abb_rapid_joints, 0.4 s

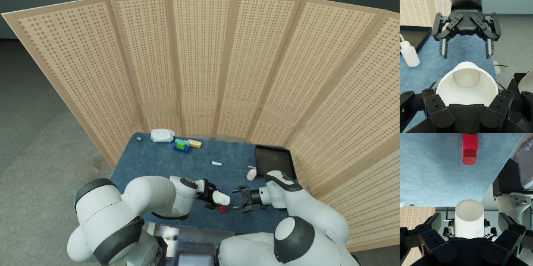R joints 11 -21 -49 -164 34 109 -11, 256 -227 186, -2 87 -50, -100 -2 0, 85. L joints -26 -11 -20 -160 -116 136 101, 255 -142 190, 2 -86 -50, -100 -2 0, 65. Camera -104 -22 1148, 66 2 -75, 7 -100 3
T_ROB_R: MoveAbsJ [11.3,-20.7,-48.9,-164.5,34.2,108.9,-10.5], vmax, fine, tool0;
T_ROB_R: g_MoveTo 84.9;
T_ROB_L: MoveAbsJ [-25.7,-11.0,-20.3,-159.7,-116.2,135.6,101.1], vmax, fine, tool0;
T_ROB_L: g_MoveTo 65.4;

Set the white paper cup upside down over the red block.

T_ROB_L: MoveAbsJ [-25.6,-11.5,-20.5,-160.1,-116.3,135.6,101.0], vmax, fine, tool0;
T_ROB_L: g_MoveTo 65.3;
